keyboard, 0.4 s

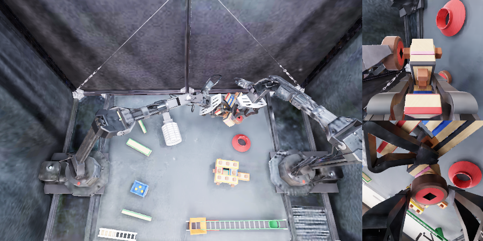R 227 876 393, -43 86 -26, 82 50 28, 51. L 195 911 433, 86 51 -3, -51 86 2, 31. Camera 1056, -2 92 40, 100 2 0

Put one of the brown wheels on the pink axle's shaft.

R> a2 f3 x40 L> x31
